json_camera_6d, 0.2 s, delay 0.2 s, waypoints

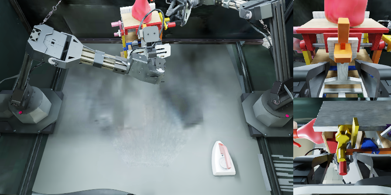R 83 -308 867, -74 57 -36, 2 54 84, 39. L -11 -219 845, -20 -70 68, 98 -18 11, 46. Camera 810, -1 -54 -84
{"right": {"position": [0.083, -0.308, 0.867], "rotation": [-0.671, -0.616, 0.413, 0.016, 0.545, 0.838], "gripper": 0.039}, "left": {"position": [-0.011, -0.219, 0.845], "rotation": [-0.045, -0.687, -0.725, 0.979, -0.176, 0.106], "gripper": 0.046}}

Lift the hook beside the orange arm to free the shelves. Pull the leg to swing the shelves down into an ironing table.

{"right": {"position": [0.083, -0.308, 0.865], "rotation": [-0.671, -0.617, 0.411, 0.014, 0.544, 0.839], "gripper": 0.000}, "left": {"position": [-0.011, -0.219, 0.844], "rotation": [-0.050, -0.687, -0.725, 0.978, -0.181, 0.104], "gripper": 0.002}}
